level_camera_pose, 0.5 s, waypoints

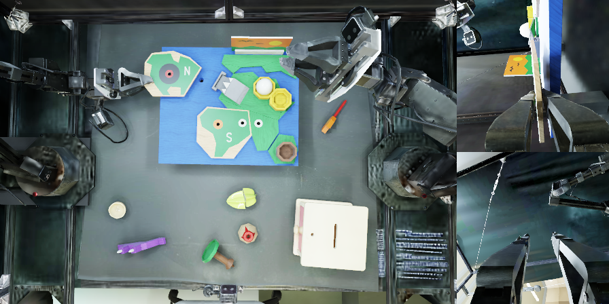R 86 483 176, -96 -16 23, -22 93 -28, 22. L -210 757 216, 100 0 -2, 0 100 3, 4. Camera 861, -2 100 5, 100 2 0
R521621294404484523478593472022 L448689304600500498500600503004

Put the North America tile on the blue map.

R521621294404484523478593472021 L448692304600500498500600503000
